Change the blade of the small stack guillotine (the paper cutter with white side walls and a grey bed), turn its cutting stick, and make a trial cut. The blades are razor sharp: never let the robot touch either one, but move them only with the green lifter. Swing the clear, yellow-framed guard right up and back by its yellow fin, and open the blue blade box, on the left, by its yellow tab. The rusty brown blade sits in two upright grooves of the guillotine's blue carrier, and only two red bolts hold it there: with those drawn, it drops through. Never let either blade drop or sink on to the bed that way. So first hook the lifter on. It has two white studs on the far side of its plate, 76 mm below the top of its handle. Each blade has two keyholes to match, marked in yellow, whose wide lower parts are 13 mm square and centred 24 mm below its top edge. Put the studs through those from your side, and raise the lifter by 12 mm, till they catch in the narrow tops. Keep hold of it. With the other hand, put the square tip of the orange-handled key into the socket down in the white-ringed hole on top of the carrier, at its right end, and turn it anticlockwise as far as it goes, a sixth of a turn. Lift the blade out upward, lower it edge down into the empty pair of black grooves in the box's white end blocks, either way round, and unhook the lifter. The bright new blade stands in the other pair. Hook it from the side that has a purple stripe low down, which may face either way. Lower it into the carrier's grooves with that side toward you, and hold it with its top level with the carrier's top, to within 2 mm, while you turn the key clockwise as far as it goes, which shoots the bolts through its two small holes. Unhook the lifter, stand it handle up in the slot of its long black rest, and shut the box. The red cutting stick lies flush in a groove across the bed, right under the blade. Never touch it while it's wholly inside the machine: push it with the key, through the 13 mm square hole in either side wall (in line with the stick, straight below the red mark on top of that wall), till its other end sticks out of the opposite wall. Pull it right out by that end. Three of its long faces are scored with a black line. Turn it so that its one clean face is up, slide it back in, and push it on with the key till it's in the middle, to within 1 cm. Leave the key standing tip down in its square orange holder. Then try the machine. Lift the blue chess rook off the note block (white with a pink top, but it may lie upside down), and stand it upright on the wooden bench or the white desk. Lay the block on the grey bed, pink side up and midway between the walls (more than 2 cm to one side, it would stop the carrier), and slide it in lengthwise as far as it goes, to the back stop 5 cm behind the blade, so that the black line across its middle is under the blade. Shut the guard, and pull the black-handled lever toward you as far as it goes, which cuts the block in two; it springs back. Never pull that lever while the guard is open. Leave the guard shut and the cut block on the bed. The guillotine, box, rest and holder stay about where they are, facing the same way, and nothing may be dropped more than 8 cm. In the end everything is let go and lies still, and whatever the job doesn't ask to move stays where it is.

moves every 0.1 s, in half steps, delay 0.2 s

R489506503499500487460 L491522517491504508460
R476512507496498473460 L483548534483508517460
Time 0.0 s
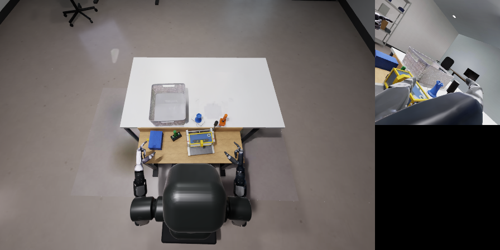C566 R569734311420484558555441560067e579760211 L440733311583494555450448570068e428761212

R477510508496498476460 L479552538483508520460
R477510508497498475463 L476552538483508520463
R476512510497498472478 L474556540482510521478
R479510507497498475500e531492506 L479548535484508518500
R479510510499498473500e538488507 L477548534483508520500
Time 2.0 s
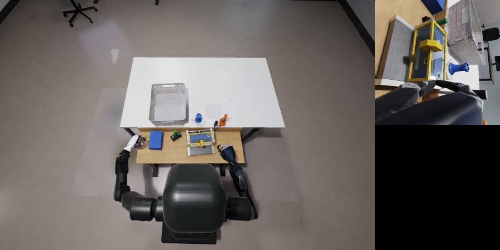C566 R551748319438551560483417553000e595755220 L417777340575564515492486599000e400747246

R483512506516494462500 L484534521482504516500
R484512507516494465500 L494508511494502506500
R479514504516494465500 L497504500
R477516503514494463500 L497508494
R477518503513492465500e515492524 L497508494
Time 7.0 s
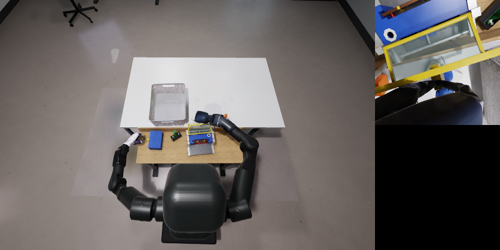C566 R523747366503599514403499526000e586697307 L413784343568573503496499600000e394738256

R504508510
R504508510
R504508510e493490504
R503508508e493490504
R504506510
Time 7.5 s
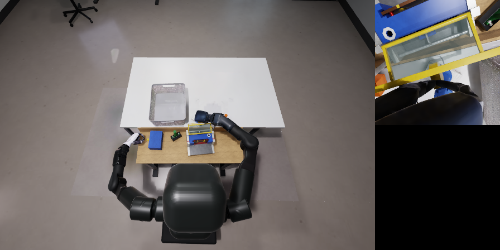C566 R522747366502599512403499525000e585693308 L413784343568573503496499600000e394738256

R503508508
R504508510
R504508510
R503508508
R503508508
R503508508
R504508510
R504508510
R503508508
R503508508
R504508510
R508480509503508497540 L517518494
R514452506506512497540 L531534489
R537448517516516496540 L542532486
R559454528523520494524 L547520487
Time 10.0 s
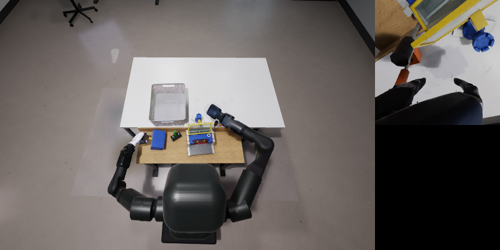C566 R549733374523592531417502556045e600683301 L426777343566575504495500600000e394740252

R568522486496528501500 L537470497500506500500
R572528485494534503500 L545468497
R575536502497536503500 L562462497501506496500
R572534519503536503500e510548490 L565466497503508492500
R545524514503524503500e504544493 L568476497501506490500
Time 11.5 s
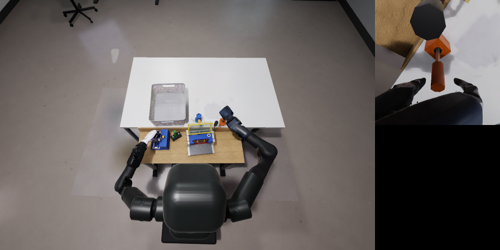C566 R571741375530593521442501581046e606693296 L454765341573568500501499600000e402746255

Re501520496 L520506497e525520497
Re501524496 L520506497500500497500e527522496
R501510496 L523504497
R501508496 L516506496
R501496501 L507504496
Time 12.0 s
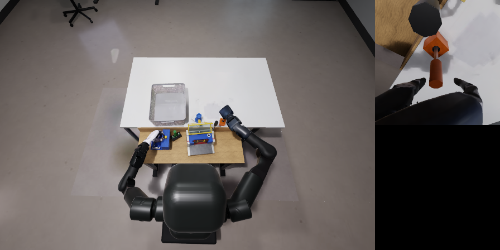C566 R570741375530593521442500581046e606695296 L458766341574567500501499600000e405748255

R500494503 L504502496
R500496503 L504502496
L504502496
L504502496
L504502499
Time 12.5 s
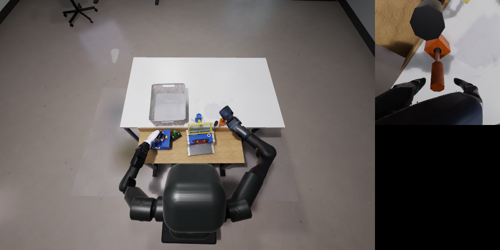C566 R570741375530593521442500581046e606696295 L458766341574567500501499600000e406749255

L504502499
hold
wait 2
R501508501 L494476494504508501540
R501516504 L487450493510516504540
R503524506500500503500 L507448493521524510525
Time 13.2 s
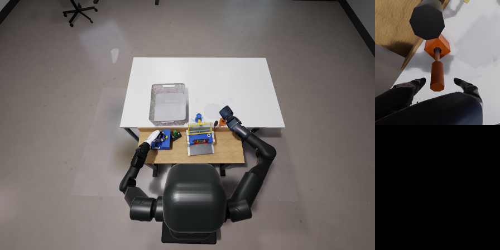C566 R571741375530593521442501582046e606696295 L459765341574567499503499600013e406748255

R500526506 L527460499527526513507
R500518503500500503460 L544478502527526518500
R497508500499500501460e497520497 L544488507527522521500e518504524
R497502500500498500474e499518496 L538494513527518524500e521504527
R497504500501500501483 L537500514524516524500
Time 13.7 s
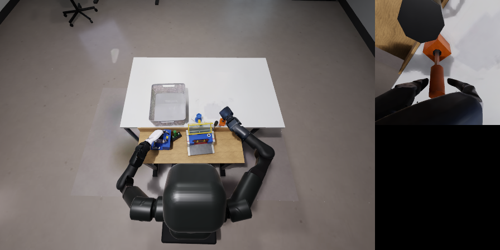C566 R572745376529593520442500582021e606699295 L466759339562578498527481594036e404746259

R497504500499500501483 L528504514523516528500
R497500500500500500483 L524502516523514531500
L520502517521514533500
L517502517521514533500
L513500516521514533500e511494525
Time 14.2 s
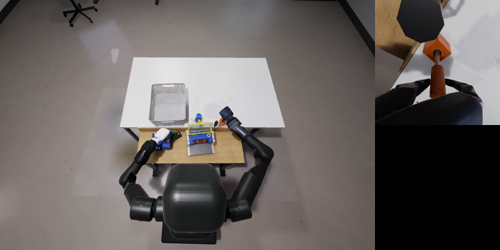C566 R572745376529594520443500582021e605701295 L472763341539592507545475586036e407745265

Re500514497 L511500514521512533500e511494523
Re499514496 L513498516521512530500
R499504499 L511498517523512531500
L508496517521512533500
L510496516521514533500
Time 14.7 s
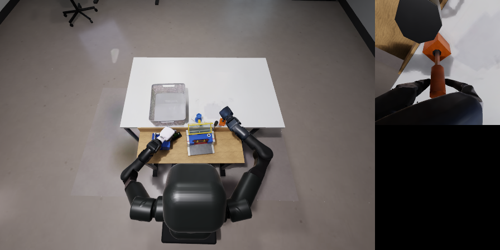C566 R571745376529593520443500582021e605702295 L474765344512597521561476576036e409742271

L508494517521514533500
L506494517521514533500
L506494517521514533500
L506496517520514531500
L507498516518514533500
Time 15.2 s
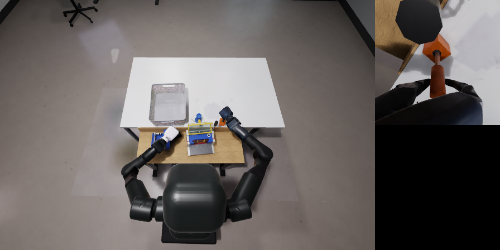C566 R571745376529593520442500582021e605702295 L475765347489592537574483565036e410739276

L507500516518514533500
Re500512497 L508502514517516531500
Re499514496 L506506514514514531500
L503502511510508521500
L501496507504504510500
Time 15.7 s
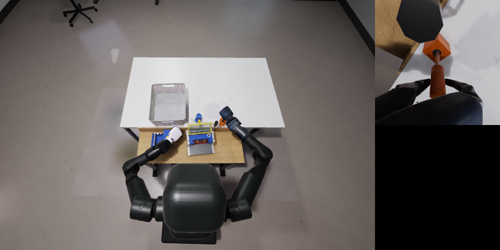C566 R571745376529593521442500582021e605703294 L477767349470579553585497553036e412737281

L497496506
L496494507
L496496507
L496496507
L496496504
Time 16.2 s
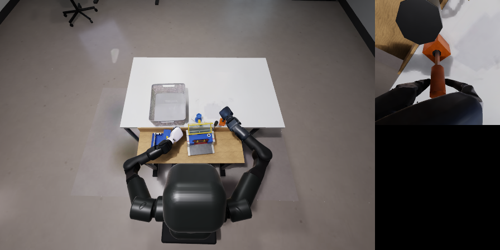C566 R571745376529593521442500582021e605704294 L478767350468578554586499552036e413736282

L497496503
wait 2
R501492501 L491510508
R504486504 L486520514500502500500
R506484506 L480528517
R507482507 L480528517500502503500
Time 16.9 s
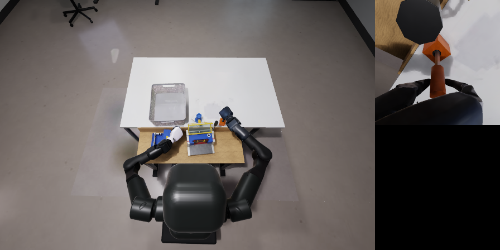C566 R571745376529593521442500581021e605704295 L477768352469578555586499551036e412735283

R504468507 L487518510499502501461
R503452506 L493510501499500501461
R503442506 L499482501500500500484
R503440506 L499458504500500497484
R492436477497494500490 L501438501501500499484
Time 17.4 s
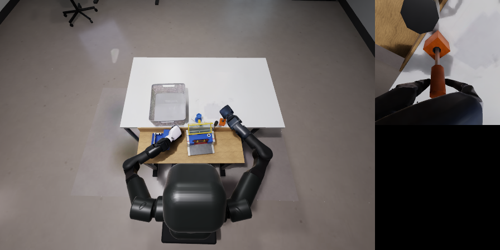C566 R571739376529594519442501582021e605700295 L474770354468578555587500550021e411733284

R482432450493488499490 L506428497e486462523
R476448436494486494490 L517428486507502501490e491466523
R480466438496488493490 L521428482511502503490
R478480435494488494490 L527434473510502501490
R489486458497492497490 L521454482507500499490
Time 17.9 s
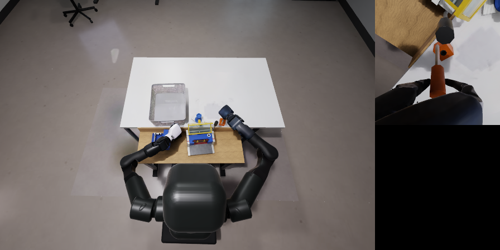C566 R564729363529594516434508574021e608694294 L477754351467575557587501550021e410728287

R477486463501490499490 L521452482507502499490
R466488457503490500490 L521444476507500501490
R451490450503486500490 L530432473510502501490
R468494465503490500490 L527450482507502499490
R459500473506488503490 L516476493
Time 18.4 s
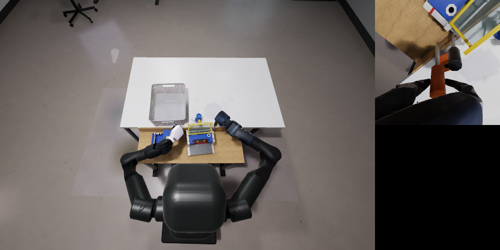C566 R556726353528594519426508567021e610693293 L481743345464570562587500550021e411726290

R452502474507488504490 L507494499
R448506473506488506490
R455508477503490506490
R468508482501492504490
R479514487
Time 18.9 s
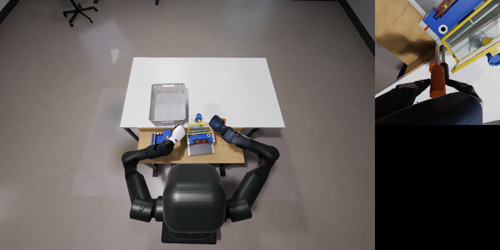C566 R545726347523594527420502560021e608695294 L482741345465570563587499549021e413725292

R487520493
R492524494500498500490
R493520496 Le496490504
R494520494 Le496488504
R493518496500500503490
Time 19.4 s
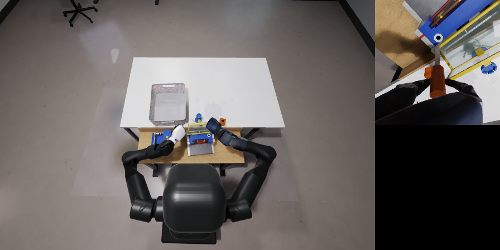C566 R542730346522593528419502559021e607698294 L483740345466570563587498549021e413724292

R493518496
R496514496
R499508496e499518496
Re499514496
R500506497
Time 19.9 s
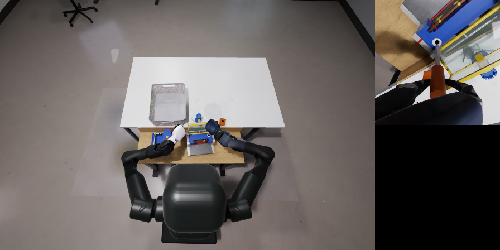C566 R541732346521594529419500558021e606701294 L482740345465570563587499549021e413724292

R501506496
R503504497
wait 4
L523494483501510499490
L547488465503520497490
L560484455501526496490
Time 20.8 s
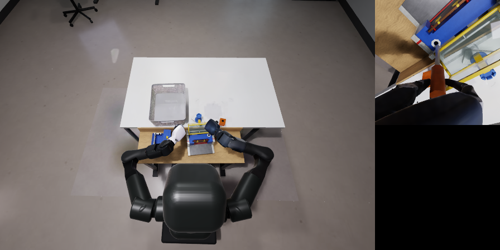C566 R541732345520594528419500558021e606702294 L483740344467570563588498548021e413724293

L565488455500526494490
L565492458501524493490
L562496458500522492490
L564502459499520493490
L565508461497520494490
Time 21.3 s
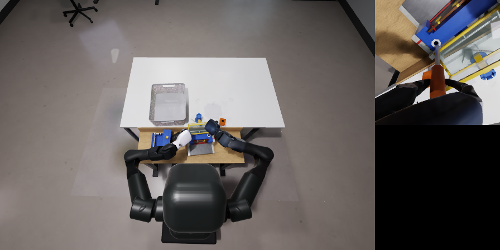C566 R541732345520594528419500558021e606702294 L497737334484571569595492530021e418725294

L562510461497520494490
L562520466500518497490
L564530470500518500490
L562534472499516501490
L554540486501512507490
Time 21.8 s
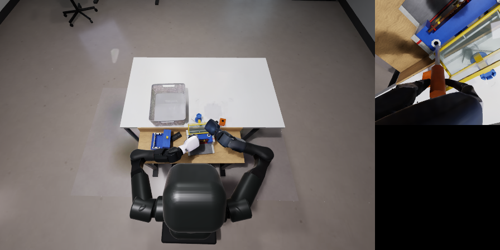C566 R541732345520594528419500558021e606702294 L512740326498572569598489515021e426728296

L545544494503510508490
L540540497503508508490
L531534497504506507490
L523522497503504506490
L514520503e511492509
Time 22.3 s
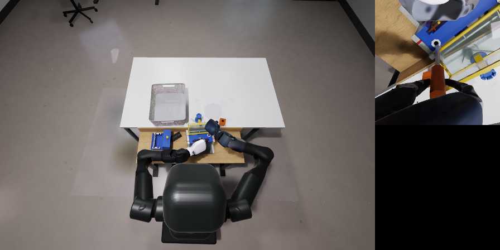C566 R541732345520594528419500558021e606702294 L523749325499570571600494507021e433732296

L510516510503502503490e506488509
L506512514
L504508516504500501490
L503508514
L504508513503500503490
